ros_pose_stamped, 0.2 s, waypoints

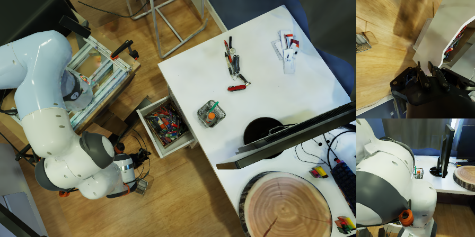R 357 -23 -278, 28 54 -79, -13 84 53, 31. Camera 526 42 1038, -13 16 -98, 78 63 0
pose: {position: {x: 0.3573, y: -0.0234, z: -0.2783}, orientation: {x: -0.020, y: 0.946, z: 0.282, w: 0.157}}
gripper: {position: 0.0311}

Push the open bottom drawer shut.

pose: {position: {x: 0.3704, y: 0.0016, z: -0.2890}, orientation: {x: 0.010, y: 0.942, z: 0.296, w: 0.159}}
gripper: {position: 0.0301}
